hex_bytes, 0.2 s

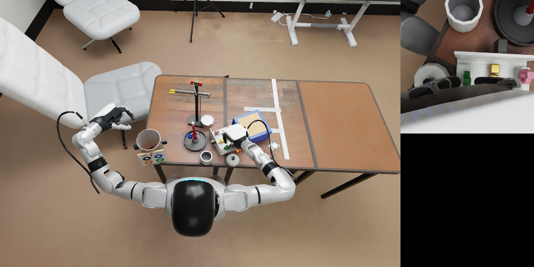R 141 1002 493, -33 94 -9, -42 -6 91, 19, tips -19 119 167, -20 149 172, -20 111 95, -39 113 88, -57 125 83. L -291 803 503, 77 64 2, 1 -4 100, 25, tips 5 116 169, 5 153 172, 13 112 98, 34 115 95, 53 125 92. Camera 1067, 0 87 49, 100 0 0

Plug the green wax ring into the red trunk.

7FC7F18317E87E1825BE8800800800800800800800800800800800800800800800800800800800800800B57800800800800800800800800800800800800800800800
